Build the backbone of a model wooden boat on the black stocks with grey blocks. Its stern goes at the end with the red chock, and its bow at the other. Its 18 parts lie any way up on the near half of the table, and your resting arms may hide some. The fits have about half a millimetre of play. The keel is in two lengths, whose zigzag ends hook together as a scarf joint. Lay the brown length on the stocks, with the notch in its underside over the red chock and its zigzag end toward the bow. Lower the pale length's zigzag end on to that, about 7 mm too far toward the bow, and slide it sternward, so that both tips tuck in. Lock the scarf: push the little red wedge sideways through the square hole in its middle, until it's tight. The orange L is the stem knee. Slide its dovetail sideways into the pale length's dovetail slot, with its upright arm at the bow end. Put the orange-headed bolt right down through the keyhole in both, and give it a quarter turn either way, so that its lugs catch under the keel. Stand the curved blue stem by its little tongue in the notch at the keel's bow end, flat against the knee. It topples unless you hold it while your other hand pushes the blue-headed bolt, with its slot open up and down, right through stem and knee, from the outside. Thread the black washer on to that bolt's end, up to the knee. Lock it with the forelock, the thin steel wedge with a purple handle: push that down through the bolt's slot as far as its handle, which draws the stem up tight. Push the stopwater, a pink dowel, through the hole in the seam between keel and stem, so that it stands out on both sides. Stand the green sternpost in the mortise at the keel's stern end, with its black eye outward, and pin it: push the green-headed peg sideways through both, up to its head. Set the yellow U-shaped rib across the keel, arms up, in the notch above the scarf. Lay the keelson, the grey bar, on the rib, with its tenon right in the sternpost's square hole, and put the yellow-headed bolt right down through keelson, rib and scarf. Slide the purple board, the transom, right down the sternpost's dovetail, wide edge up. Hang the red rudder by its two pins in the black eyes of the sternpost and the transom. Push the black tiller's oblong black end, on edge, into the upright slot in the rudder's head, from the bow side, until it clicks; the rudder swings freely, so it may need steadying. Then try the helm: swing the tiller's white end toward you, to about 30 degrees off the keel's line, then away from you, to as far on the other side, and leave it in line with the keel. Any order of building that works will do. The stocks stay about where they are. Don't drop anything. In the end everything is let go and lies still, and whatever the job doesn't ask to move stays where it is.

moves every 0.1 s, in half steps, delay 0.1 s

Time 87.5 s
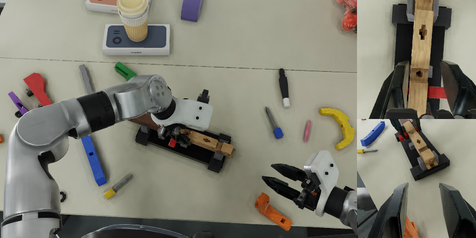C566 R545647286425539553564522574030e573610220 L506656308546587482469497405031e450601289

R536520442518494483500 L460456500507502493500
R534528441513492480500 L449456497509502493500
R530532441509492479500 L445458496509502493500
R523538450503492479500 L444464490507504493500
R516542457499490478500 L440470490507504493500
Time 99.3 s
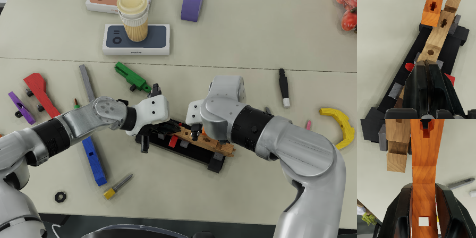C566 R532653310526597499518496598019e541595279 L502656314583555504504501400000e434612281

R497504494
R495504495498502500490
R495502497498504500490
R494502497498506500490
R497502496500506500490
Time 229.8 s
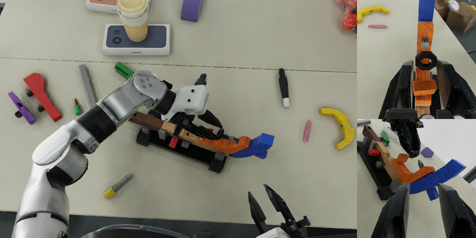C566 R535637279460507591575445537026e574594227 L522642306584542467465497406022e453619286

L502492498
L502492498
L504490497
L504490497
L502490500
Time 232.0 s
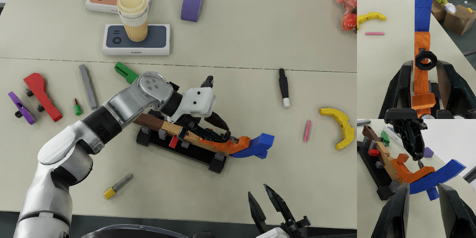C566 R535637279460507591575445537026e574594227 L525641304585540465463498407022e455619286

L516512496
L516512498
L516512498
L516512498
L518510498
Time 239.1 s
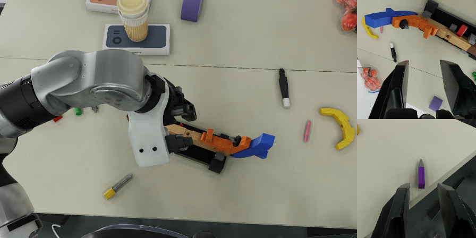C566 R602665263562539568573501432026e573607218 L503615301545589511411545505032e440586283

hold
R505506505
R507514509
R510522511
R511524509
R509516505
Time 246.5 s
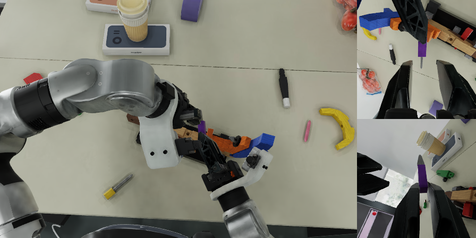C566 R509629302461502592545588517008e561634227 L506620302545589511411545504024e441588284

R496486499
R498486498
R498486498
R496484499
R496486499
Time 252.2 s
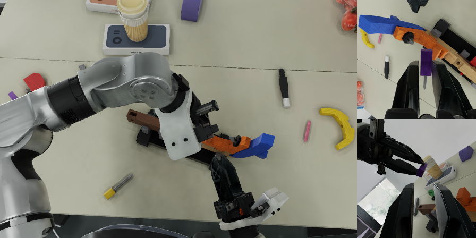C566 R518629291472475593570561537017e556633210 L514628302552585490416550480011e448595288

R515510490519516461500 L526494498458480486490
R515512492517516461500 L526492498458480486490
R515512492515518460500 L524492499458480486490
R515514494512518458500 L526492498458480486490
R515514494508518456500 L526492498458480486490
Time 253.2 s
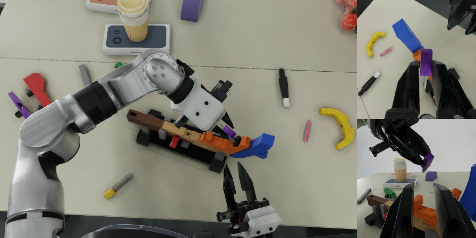C566 R524634289477476594597502524017e554632206 L525629301573557463438536431011e454605289

R516514496492516457500e497484476 L526492500459480483490
R516516496490516457500e495484476 L528492500459480483490
R518516496486516458500 L527494502459480483490
R516516496486516458500 L523494503459480483490
R517516494484516460500 L519496503462482485490
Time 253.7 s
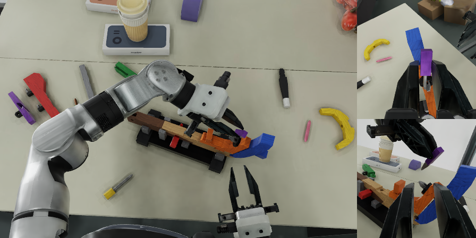C566 R528637288482489598595471514017e554628202 L530629301584538462453518414011e456611288

R517518494483514464500 L517498504466484487490e507536491
R511512494487510476500 L512498502479490491490e507526493
R511512494489508481500 L508498503485494492490
R511514492487508482500 L503500504487494494490
R509512493490506485500 L502500500489496493490
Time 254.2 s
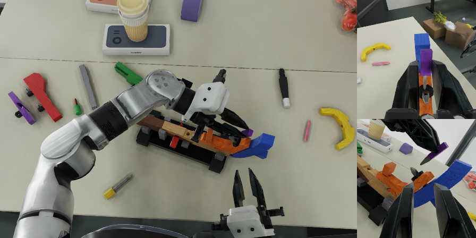C566 R530639288488501599588454511017e554626200 L532631302590525463461505408011e457616287

R507508495493504491500 L502496498493498495490
R505508495495504495500 L504496497495498497490
R505508493493504495500 L504496497494498497490
R503508494493504495500 L502498498493498495490
R503508494494502497500 L501496496493500495490
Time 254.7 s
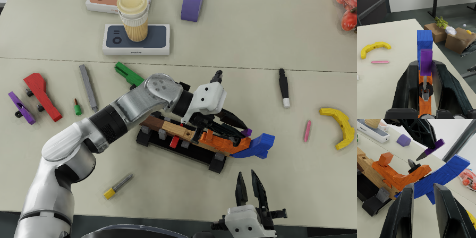C566 R532640287491504599585449510017e554625199 L532632302591522465464501407011e456618286

R503508494495502497500 L501498496495500495490
R503508494494502497500e490498489 L504494497
R503508494493502495500e488498489 L503494495
R501506494495502497500 L503492495
R499506494 L501492496
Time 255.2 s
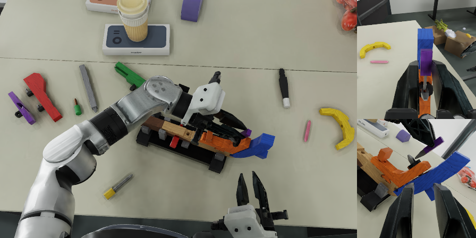C566 R532641287492507599583446511017e553625198 L532632302591520465464500407011e456619286

R499504496 L501494496
R499506496 L502496498
R499506496
R499506496
R499506496
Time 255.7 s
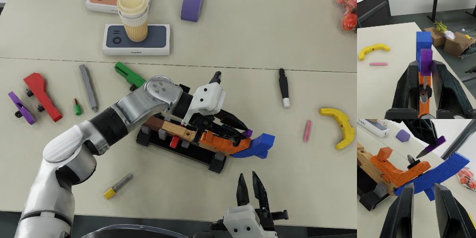C566 R532641287492507599583446510017e553625198 L532631302591519464464500407011e456619286

R499504496
hold
hold
hold
hold
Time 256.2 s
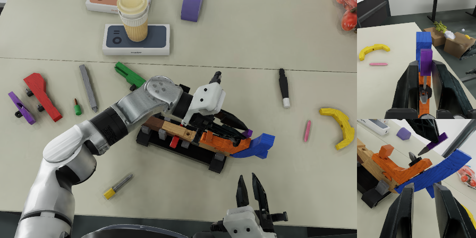C566 R532641286492508599583446511017e553625198 L532631302591519464464500407011e457619286

L500500500498502502490
L500500502498506502490
L500500502498506502490
L498502500498506502490
hold
L500500498
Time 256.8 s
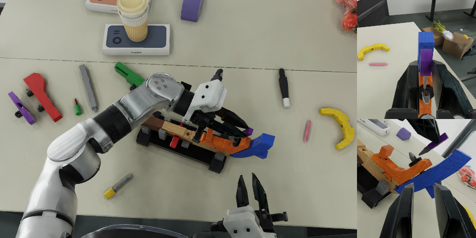C566 R532641286492508599584446511017e553625198 L533631303591520463462499407011e458618287

L500500498
L499498496
hold
hold
hold
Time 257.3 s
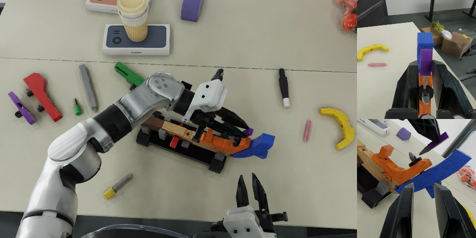C566 R532641286492508599584446511017e553625198 L533631302590520462461499408011e458618287

hold
L498502500
hold
L498504500502498500490
L496506501502496498490
L496508499502494498490
L498510500502494498490
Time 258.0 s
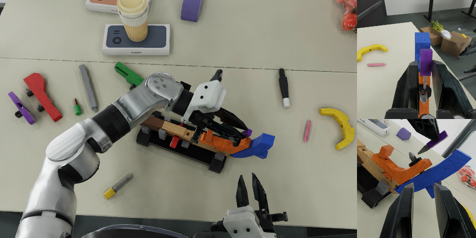C566 R532641286492508599584446511017e553625198 L532631302590520462461499408011e458618286

L498512502
L499514504
L497518505
L497520505
L494524503
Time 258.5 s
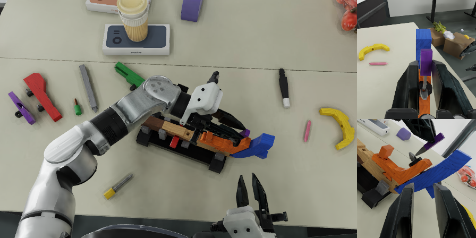C566 R532641286492508599584446511017e553625198 L531633302591519464463500407011e457619286

L494526501
L494522501
L496522501
L494524501
L494524501
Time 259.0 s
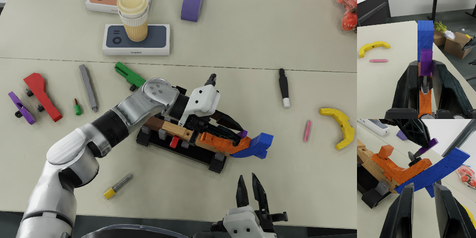C566 R532641286492508599584446511017e553625198 L531635303592518464463501407011e457621285

L494522501
L496520501
L496516499
L496514499
L496512499
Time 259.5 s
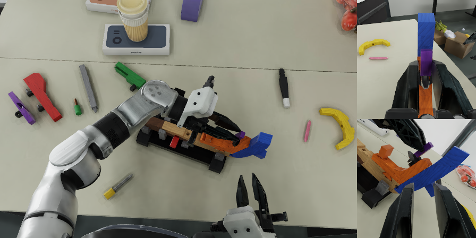C566 R532641286492508599584446511017e553625198 L530637303592518464463501407011e458621285

L498510498
L498510498
L498508500
L498506500
hold
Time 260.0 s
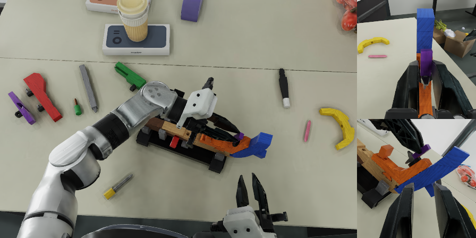C566 R532641286492508599584446511017e553624198 L530638303591519464464501407011e458622285

hold
hold
R519498503 L500500500500500500514
R537496507498500502500 L500500500500500500511
R565496515491506507500 L500500500500500500509
R579494519486512512500
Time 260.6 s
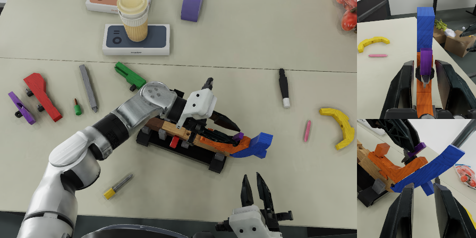C566 R537641287492509599584447512017e555623198 L530639303591519464464501407021e457622285

R565494515489512510500
R565496517484516512500 L487496506
R572500522476520515500 L473494512
R578504526469524521500 L462490517
R576504526469526522500 L458484520502498498500
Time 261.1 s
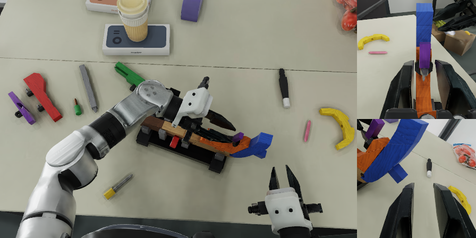C566 R551641291502524597591459508017e559621202 L526639304591521464463500407021e455621285

R572508522467526523500 L452488515512496498500
R568510521467528523505 L448494505522496499500
R565514519465528523500 L452502488535496501500
R563518520465528523500e541482565 L457508482543494502500
R559520518465528523500e539474565 L458512475547494502500
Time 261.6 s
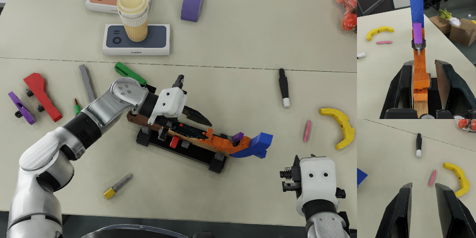C566 R563642297512547588597475500022e566621213 L513640305591529471466514407021e444620282

R555520521465530525500 L464516471547496502500
R549520521467530527500 L466516474542496500500
R545526520465528525500 L468516476538496501500
R541530521465528525500 L472514484530496500500
R539530523465530525500 L474512489524498499500
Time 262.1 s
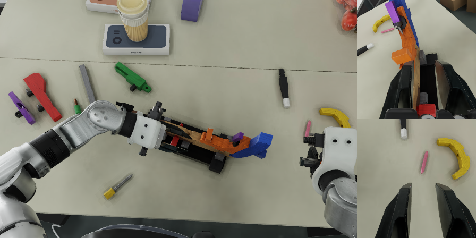C566 R571646302517568571598489486022e572617229 L504646300591539484468539414021e432620276

R534538526465530527500 L481508495516498498500
R532542526465528527500 L486504500512498498500
R524548527471524522500e482514577 L492498503508498497500
R517548524476520517500e477520568 L499494504
R515540522483516510500 L499494506
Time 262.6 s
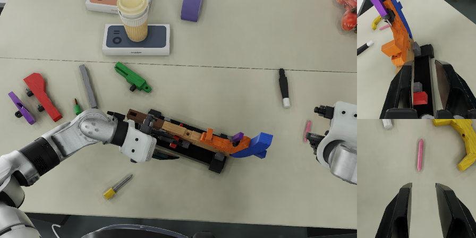C566 R573656309513585551596502472022e571615244 L502648298590540485466545417021e429619273

R524514515490512501500 L499494508
R514510514496506503500 L499494508
R506508515 L499494508
R503506520 L499494506
R505500522506504499500 L501496504
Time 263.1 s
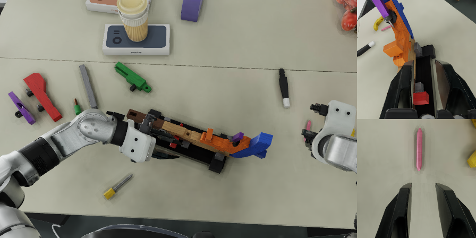C566 R575662310514589544595501468022e569618250 L502647299591539486468546417021e429619273

R505498524508504499500
R505492520508502501500
R505492520506502501500
R505494520506502501500
R507494519506504499500
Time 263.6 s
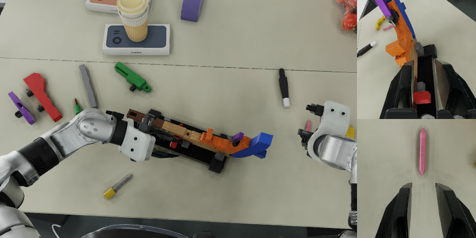C566 R575665311514588544595501468022e568619251 L502647299591539487468546417021e429619273

R504488516506502499500
R506484513506502501500
R506482513506502501500
R506482513506502501500
R508480513506504499500
